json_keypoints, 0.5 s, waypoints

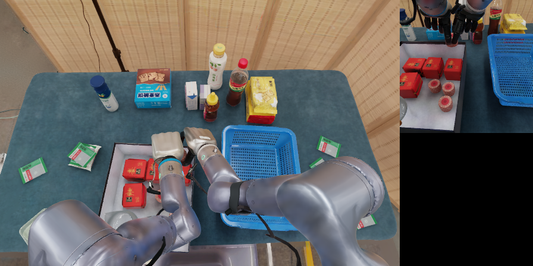R 441 -10 155, -14 69 -71, 99 3 -17, 51, tips -20 86 120, -36 130 136, -34 80 85, -48 80 71, -62 79 58. L 437 7 153, 0 -15 -99, 100 2 -1, 39, tips -7 89 121, 8 124 142, 19 78 94, 34 77 79, 51 79 68. Camera 199 -22 831, 41 -7 -91, -12 -99 2
{"right": {"points": [457.7, -92.8, 240.1, 405.4, -11.0, 161.1, 475.8, -8.9, 148.9], "thumb": [-20.1, 86.0, 120.3], "index": [-35.8, 129.9, 135.7], "middle": [-34.5, 80.2, 85.3], "ring": [-48.3, 80.1, 71.0], "little": [-61.5, 79.2, 57.6]}, "left": {"points": [437.9, 25.3, 271.7, 466.7, 8.1, 152.8, 408.2, 6.7, 153.2], "thumb": [-6.8, 88.9, 120.9], "index": [8.5, 123.9, 141.5], "middle": [19.2, 78.1, 94.5], "ring": [34.2, 77.2, 78.9], "little": [50.9, 78.9, 68.4]}}

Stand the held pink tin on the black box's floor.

{"right": {"points": [448.0, -181.8, 275.8, 395.2, -105.5, 190.2, 471.9, -108.8, 175.7], "thumb": [-20.1, 86.1, 120.2], "index": [-35.8, 129.6, 135.6]}, "left": {"points": [430.7, 65.4, 269.8, 437.8, 46.5, 151.1, 418.0, 49.2, 151.2], "thumb": [-6.8, 88.8, 121.1], "middle": [19.2, 78.1, 94.4]}}
